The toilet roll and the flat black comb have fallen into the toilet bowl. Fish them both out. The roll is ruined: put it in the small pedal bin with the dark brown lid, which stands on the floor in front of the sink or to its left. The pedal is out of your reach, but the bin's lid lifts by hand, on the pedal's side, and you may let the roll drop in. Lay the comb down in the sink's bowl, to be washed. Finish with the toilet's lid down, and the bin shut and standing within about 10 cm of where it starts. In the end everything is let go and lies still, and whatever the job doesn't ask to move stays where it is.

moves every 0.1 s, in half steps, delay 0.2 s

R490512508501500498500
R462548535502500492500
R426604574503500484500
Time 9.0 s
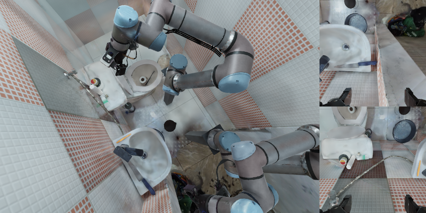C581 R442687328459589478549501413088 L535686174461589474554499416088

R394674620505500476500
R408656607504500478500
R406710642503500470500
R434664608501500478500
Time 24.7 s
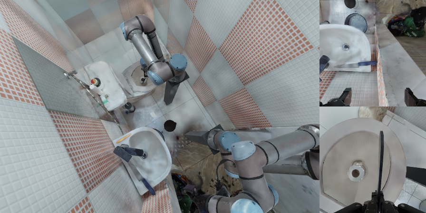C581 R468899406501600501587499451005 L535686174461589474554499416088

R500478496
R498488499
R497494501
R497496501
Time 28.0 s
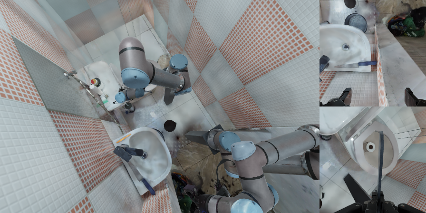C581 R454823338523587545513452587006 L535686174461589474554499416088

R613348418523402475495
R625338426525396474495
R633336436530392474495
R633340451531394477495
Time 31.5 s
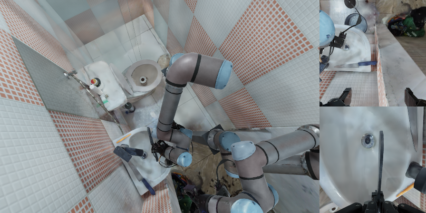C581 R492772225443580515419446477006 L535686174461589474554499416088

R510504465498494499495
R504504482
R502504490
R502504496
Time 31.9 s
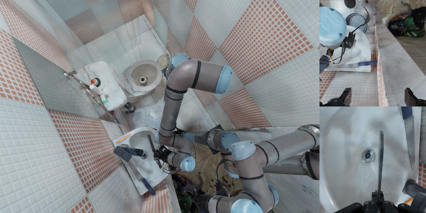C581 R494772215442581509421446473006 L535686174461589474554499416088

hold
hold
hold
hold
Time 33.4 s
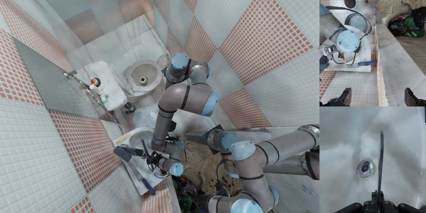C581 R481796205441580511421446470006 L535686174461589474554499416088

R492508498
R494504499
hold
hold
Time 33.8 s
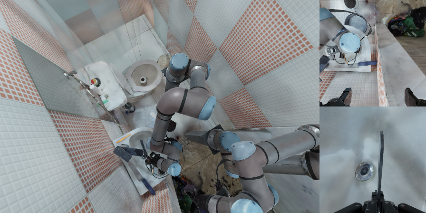C581 R478799204441580512421446470006 L535686174461589474554499416088

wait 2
R499510497
R497520497
R495530496
R495530496
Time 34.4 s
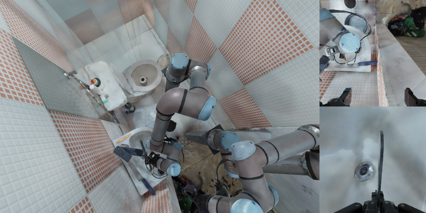C581 R478800204441580512421446470006 L535686174461589474554499416088

R495532497
R495530497
R495530497
R497530497
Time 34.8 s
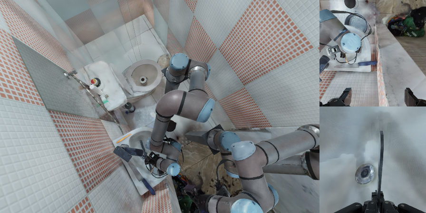C581 R477803204441580512421446470006 L535686174461589474554499416088

R497528497
R497522497
R498516499500500500525
R500510500500500500525
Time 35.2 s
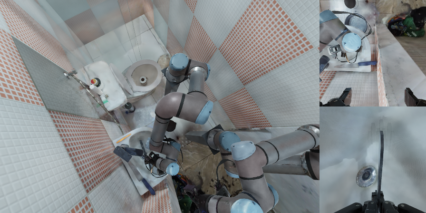C581 R477807203441580512422446470005 L535686174461589474554499416088

R499506502500500500525
R499504502500500500525
R502502501500500500518
R502502501
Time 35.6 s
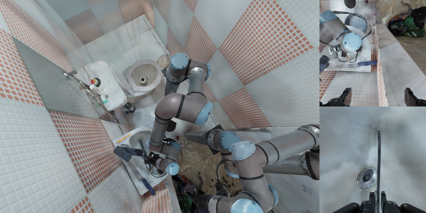C581 R476808203440580511422446470020 L535686174461589474554499416088

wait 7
R507490499
R514480498
R520470496
R525460494
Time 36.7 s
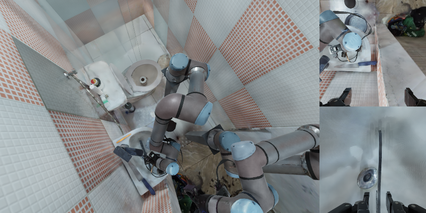C581 R477808203441580512421446470030 L535686174461589474554499416088

R519466493
R513474495
R506482496
R502488496
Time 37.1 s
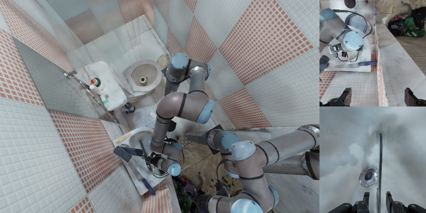C581 R479805203441580512421446470030 L535686174461589474554499416088

R502490496
R499492497
R499494497
R499496497
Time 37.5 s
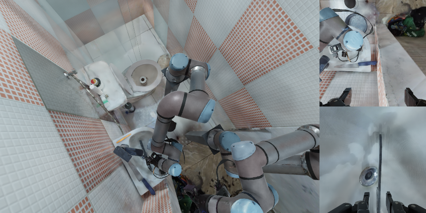C581 R480804203441580512421446470030 L535686174461589474554499416088

hold
hold
hold
hold
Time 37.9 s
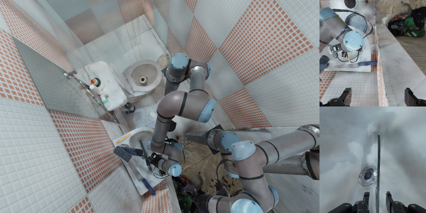C581 R480804203441580512422446470030 L535686174461589474554499416088

hold
R498510504500500496500
R497518505501502494500
R495524506502502490500
R494528508503502488500
R496528509502502490500
R500526509504504486500
R507524510505504485500
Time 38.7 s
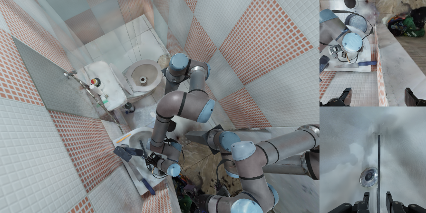C581 R480805203443581512420448471030 L535686174461589474554499416088

R511520510506506483500
R513518510504506482500
R514516509504506482500
R514512509503504484500
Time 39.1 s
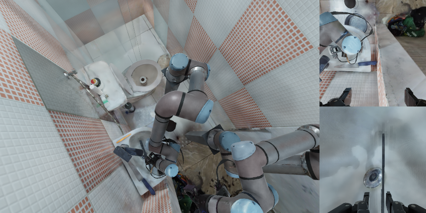C581 R480808204448584514416453471030 L535686174461589474554499416088

R513508506502504486500
R508506506503502488500
R507506503502502490500
R507506503502502490500
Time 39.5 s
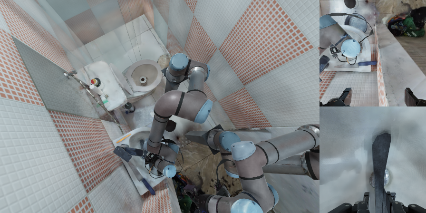C581 R482809204454587516413459472030 L535686174461589474554499416088

R507506503502504490500
R507504503502504490500
R506504505502504490500
R506504505502504492500
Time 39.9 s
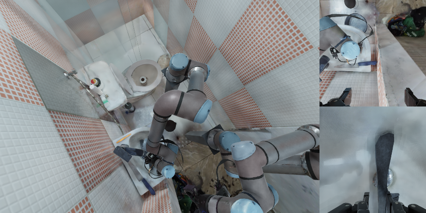C581 R483810205458589517411463473030 L535686174461589474554499416088

R506504505502502492500
R507504503502502492500
R507504503502502492500
R507504503502502490500
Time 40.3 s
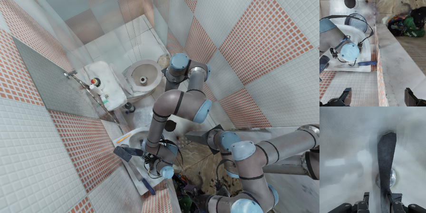C581 R484810205461590518410466474030 L535686174461589474554499416088

R507504503502502490500
R507504503502502490500
R506504505502502492500
R505504504501502494500
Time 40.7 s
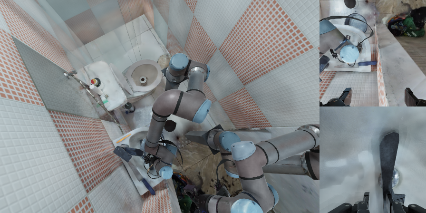C581 R485811205464591519408470474030 L535686174461589474554499416088

R503504503
R503504503
R501502503
R501502503
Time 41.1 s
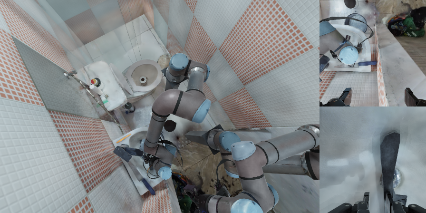C581 R485811205467592520407472475030 L535686174461589474554499416088

R501502503
R501502503
R501502503
R501502503
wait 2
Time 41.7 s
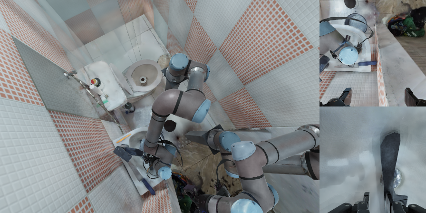C581 R485811206467592520407473475030 L535686174461589474554499416088

hold
hold
hold
R502490505502498501500
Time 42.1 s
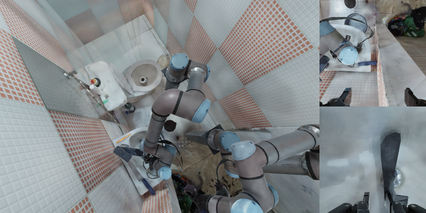C581 R485811206468593520407473475030 L535686174461589474554499416088

R508454517503488503500
R519404535504476506500
R530348558506460511500
R545300585510446516500
R553268615512434521500
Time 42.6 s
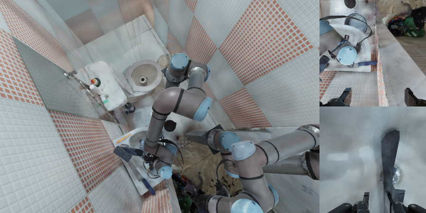C581 R486806208466592519408472471030 L535686174461589474554499416088

R544314595511446518500
R547312617513444519500
R549318633515442520500
R552318650516440523500
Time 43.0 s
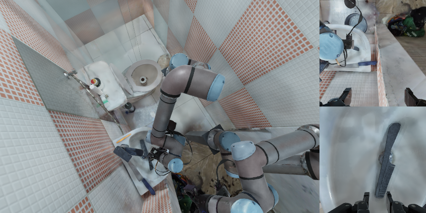C581 R491782219456589514420468449030 L535686174461589474554499416088

R551330656518442524500
R543360645517448521500
R533398614512460517500
R521436578510474511500
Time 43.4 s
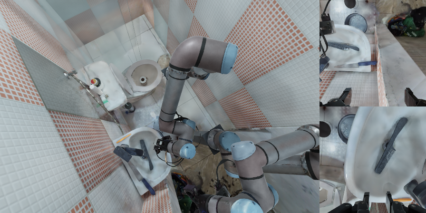C581 R497760235446584508437466430030 L535686174461589474554499416088

R512464545506484507500
R507480523503492503500
R504490511
R502496505
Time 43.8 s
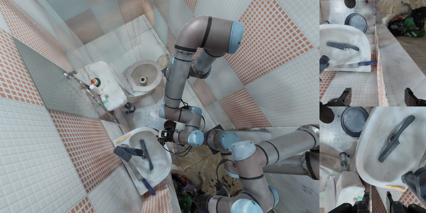C581 R500751246441580504449466421030 L535686174461589474554499416088

hold
hold
hold
hold
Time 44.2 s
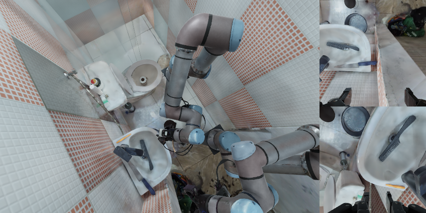C581 R501750247440580503450466420030 L535686174461589474554499416088

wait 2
R494506499
R475522502503504497500
R446546508507510494500
R410580518511516490500
R375614532517524483500
R341648552521530479500
R312678578523536473500
